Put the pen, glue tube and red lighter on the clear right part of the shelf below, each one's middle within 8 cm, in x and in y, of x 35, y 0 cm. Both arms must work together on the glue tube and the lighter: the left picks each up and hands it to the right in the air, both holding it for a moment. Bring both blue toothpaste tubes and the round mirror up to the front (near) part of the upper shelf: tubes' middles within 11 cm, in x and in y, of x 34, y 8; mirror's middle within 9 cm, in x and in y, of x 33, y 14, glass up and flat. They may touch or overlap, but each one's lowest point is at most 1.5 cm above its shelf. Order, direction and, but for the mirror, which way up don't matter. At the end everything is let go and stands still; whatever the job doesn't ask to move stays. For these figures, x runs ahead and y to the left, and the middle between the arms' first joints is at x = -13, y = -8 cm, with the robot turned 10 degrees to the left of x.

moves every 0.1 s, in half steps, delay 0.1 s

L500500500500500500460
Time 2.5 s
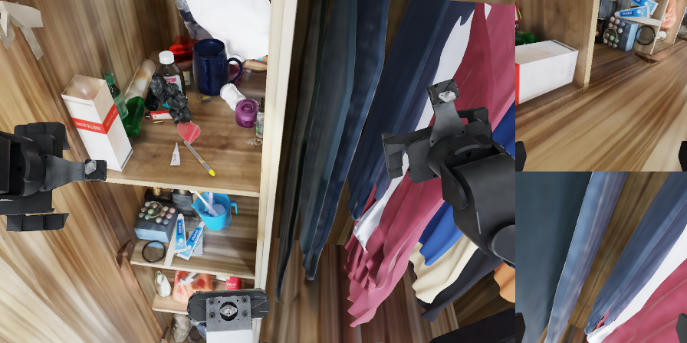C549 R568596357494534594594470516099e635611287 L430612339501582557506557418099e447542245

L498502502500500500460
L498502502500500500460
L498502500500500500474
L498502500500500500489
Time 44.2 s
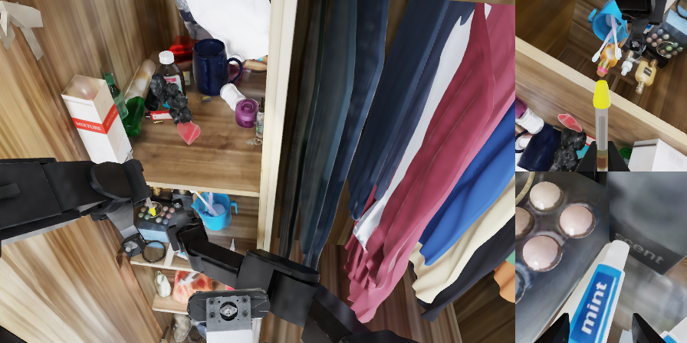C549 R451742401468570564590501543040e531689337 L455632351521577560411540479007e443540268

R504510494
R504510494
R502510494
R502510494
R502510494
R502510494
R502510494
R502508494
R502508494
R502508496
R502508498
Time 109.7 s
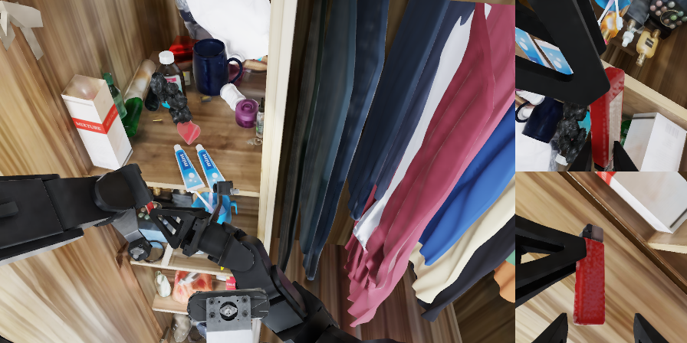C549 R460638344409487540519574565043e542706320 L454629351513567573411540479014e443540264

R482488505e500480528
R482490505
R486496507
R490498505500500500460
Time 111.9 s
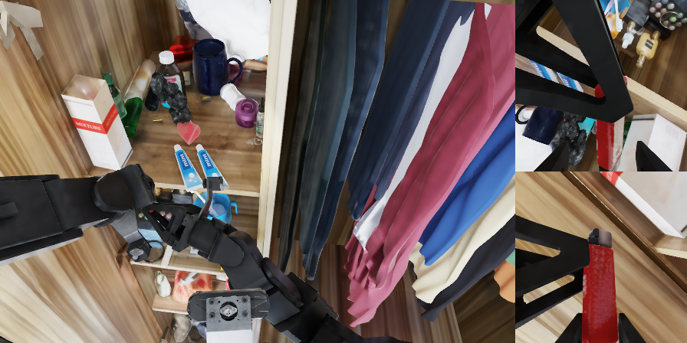C549 R455636345409486539517574565023e542703324 L454629351513568573411540479043e443540264

hold
hold
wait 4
L489486487e504500472
L465462454e511504413
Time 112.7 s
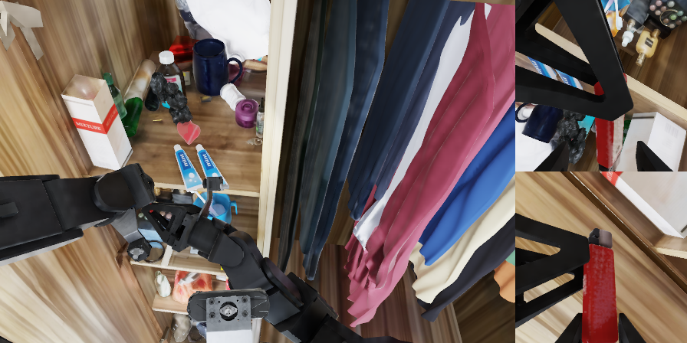C549 R455636345409486539517574565023e542703324 L454629350513568572411540479044e443541258

L444442427e518512363
L450452433506496500500e517516379
L474484466e509510448
L491508489
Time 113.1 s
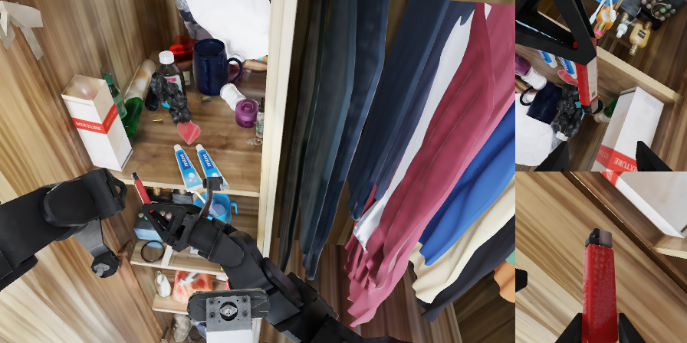C549 R455636345409486539517574565023e542703324 L446620339513565575411541480044e445542242

L498508496
L498508498
L498506498
L498506498
L500506498
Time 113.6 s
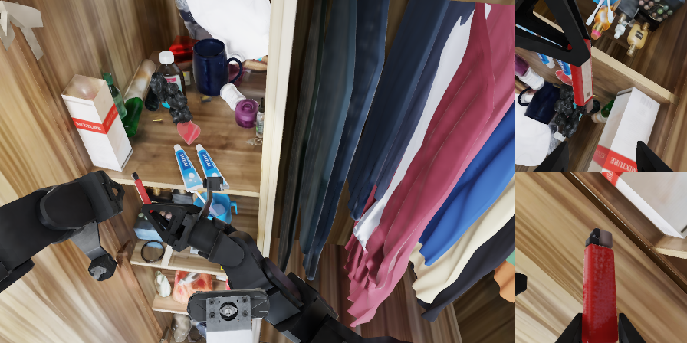C549 R456636345409486539517574566023e542703324 L446620339513566574411540479044e446542242

L500504498
hold
hold
hold
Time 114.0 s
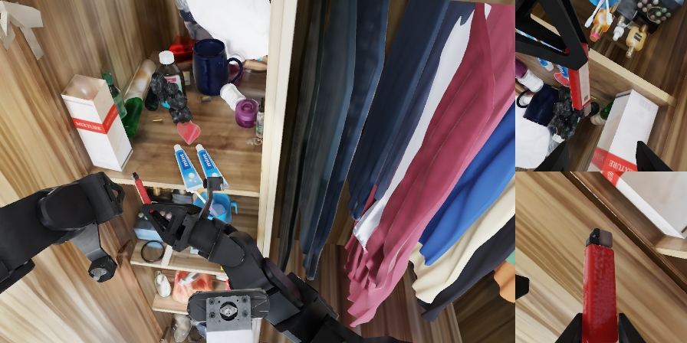C549 R456636345409486539517574566023e543704323 L446621339513566574411540479044e446542242

R508528500500502498490
R516558501500504494490
R518584503497504490490
R514588499499506484490
R508588496501508478490e557506485
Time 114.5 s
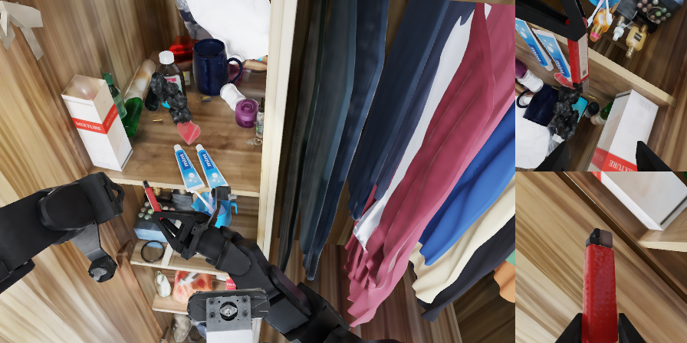C549 R459644346410486542521572567023e550707319 L446621339513567574411540479044e446542242

R506592492502508474490e557500491
R508592492502508472490
R507590488502508472490
R507586488502508474490
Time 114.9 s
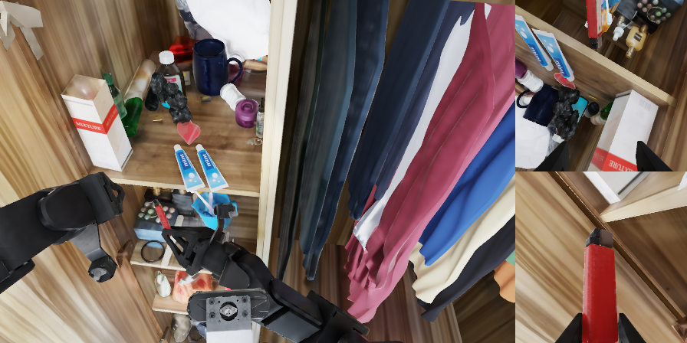C549 R462660346413500550539563567023e560708316 L446621339513567574411540479044e446542242

R507590488502508474490
R508594492502512472490
R504596492500510470490
R504600500498510470490
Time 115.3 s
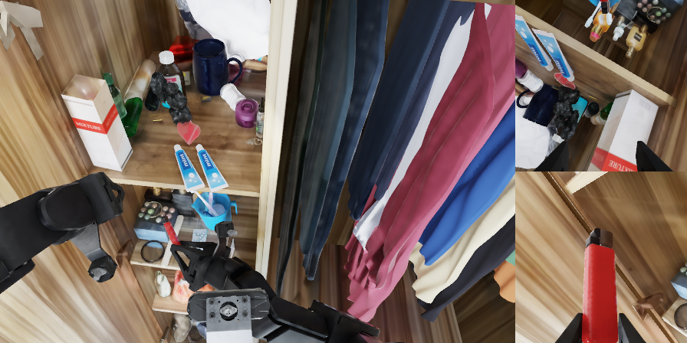C549 R464672344419510557553554566022e565708315 L446621339513567574411540479044e446542242

R508602508496514470490
R507598510494514470490
R505596512492514471490
R509594523494518472490
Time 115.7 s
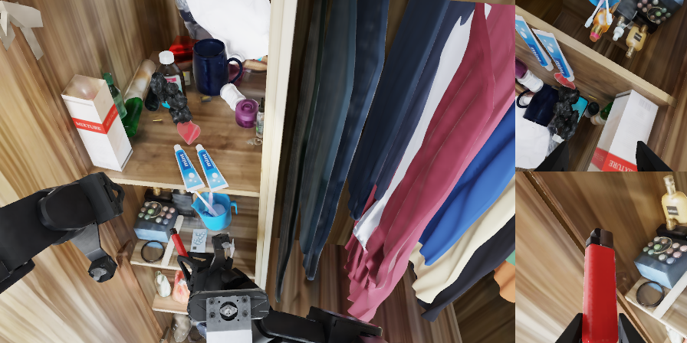C549 R467686347428523566568545558022e565708315 L446621339513567574411540479044e446542242

R505586520491516475490
R503584524489518475490
R504580534489522475490
R492566528489514481490
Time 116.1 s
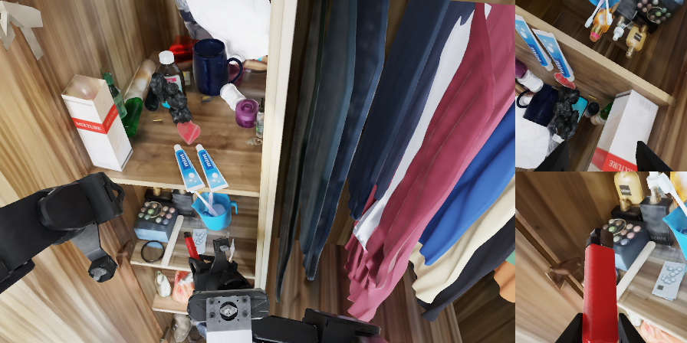C549 R471700353444538574582536544022e563708315 L446621339513567574411540479044e446542242

R492560532491516481490
R502564542491522477490
R494554538495516482490
R494554538495516482490
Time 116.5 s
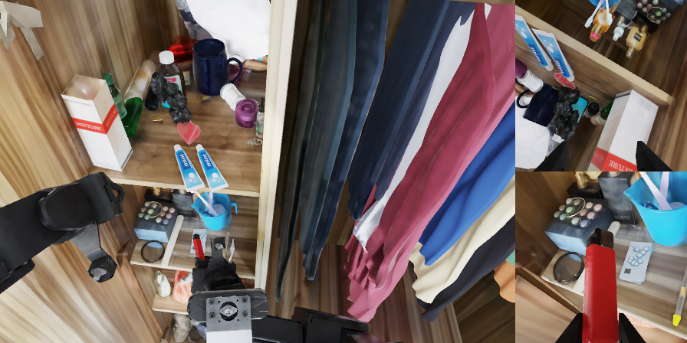C549 R472711360458548577590529531022e558708317 L446621339513567574411540479044e446542242

R504562542491522477490
R498552540493518480490
R496552538493516480490
R502560542491520477490
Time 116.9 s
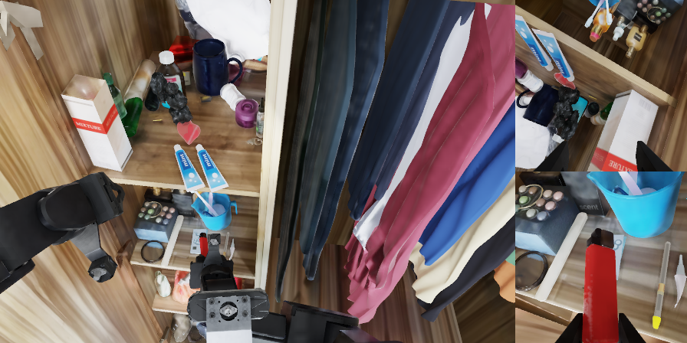C549 R474720366473556578596521518022e553707319 L446621339513567574411540479044e446542242

R500552540495518480490e456502497
R502552540495518480490e452504493
R508564539487524481490
R508568529487520479490
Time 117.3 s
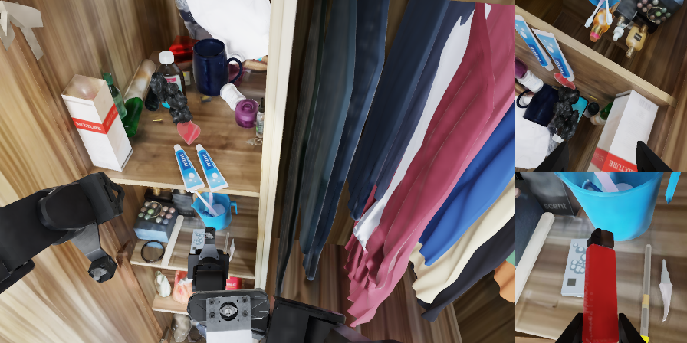C549 R475730375493562578600508502022e545707320 L446621339513567574411540479044e446542242

R506554526493514486490
R504544526496508492490e473512480
R505540518496508494490e477514477
R506546502492508494490
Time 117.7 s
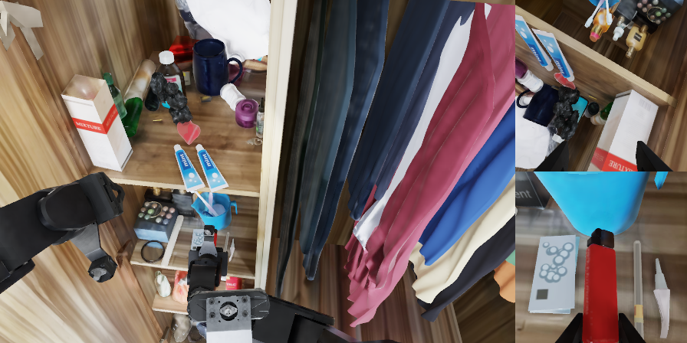C549 R477736381502563578600503495022e540707319 L446621339513567574411540479044e446542242

R500544496492502494490
R500534498
R500532496
R496534492
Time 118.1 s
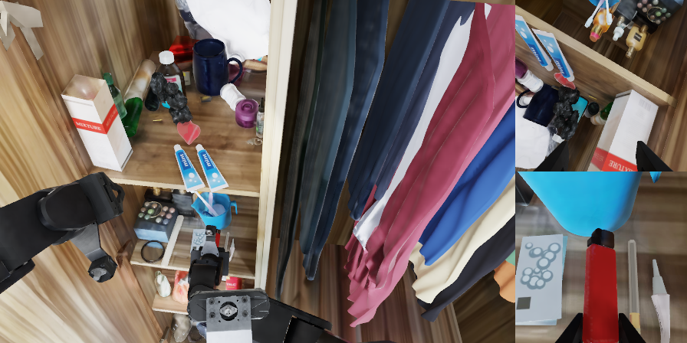C549 R478740382504564577600501494022e539708317 L446621339513567574411540479044e446542242

R496534492
R496532494
R496528492
R497522490
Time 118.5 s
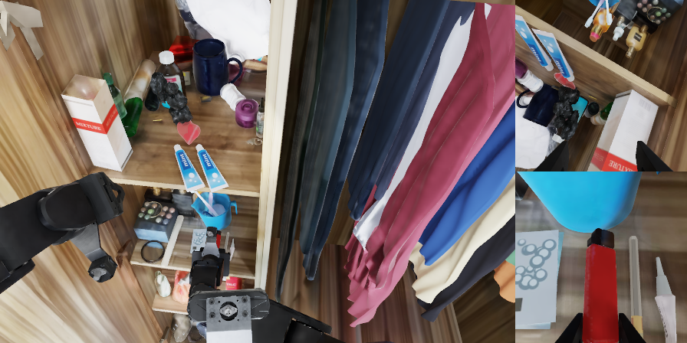C549 R478743383505564577600500494022e538709316 L446621339513567574411540479044e446542242

R493518488
R493518488
R493516490
R493516490
R494512492
